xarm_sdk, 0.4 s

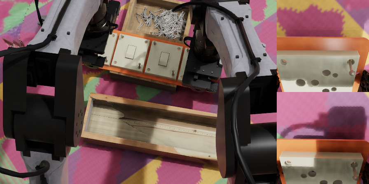R 363 -121 46, 1 0 -100, -97 23 -1, 93. L 414 92 47, 0 0 -100, 97 -23 0, 93. Camera -6 0 922, 34 1 -94, 0 -100 -1
right.set_servo_cartesian([363.3, -120.7, 45.6, -179.6, 0.0, -103.6])
right.set_gripper_position(838)
left.set_servo_cartesian([413.7, 91.8, 47.0, 179.9, 0.2, 76.6])
left.set_gripper_position(844)

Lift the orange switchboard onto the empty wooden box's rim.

right.set_servo_cartesian([365.0, -120.6, 45.6, -179.3, 0.1, -103.6])
right.set_gripper_position(847)
left.set_servo_cartesian([415.7, 90.9, 46.0, 179.5, 0.4, 76.6])
left.set_gripper_position(850)
